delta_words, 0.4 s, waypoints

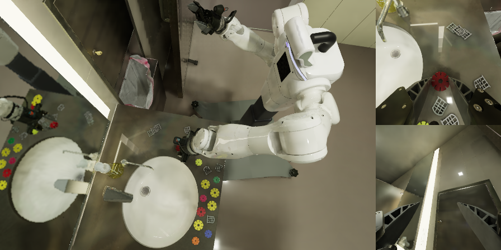R 20 681 682, -65 -67 -35, -41 -8 91, 74. L -35 1034 219, -41 90 12, 26 -2 97, 38. Camera 1071, 0 95 31, 100 0 0

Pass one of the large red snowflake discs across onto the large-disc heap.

R right 22 down 89 near 122 tipaway 10 ccw 11 tipright 9 close 15 L right 59 up 33 near 22 close 4
